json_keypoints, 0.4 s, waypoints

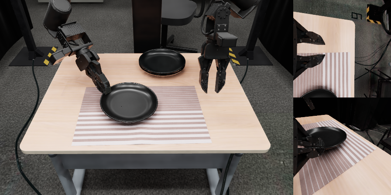R 372 -162 43, 50 52 -69, -36 -60 -72, 4. L 439 212 103, 35 0 -94, 2 -100 0, 34. Camera 1074 -10 607, -76 0 -65, 1 100 0
{"right": {"points": [311.9, -225.1, 125.4, 376.6, -155.1, 51.5, 368.0, -169.6, 34.2]}, "left": {"points": [397.1, 211.4, 215.3, 439.3, 184.8, 102.8, 438.3, 239.1, 102.7]}}

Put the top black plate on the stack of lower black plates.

{"right": {"points": [272.9, -219.7, 171.8, 340.6, -144.2, 106.8, 334.4, -154.9, 91.1]}, "left": {"points": [397.1, 211.5, 215.3, 439.3, 185.0, 102.9, 438.3, 238.8, 102.7]}}
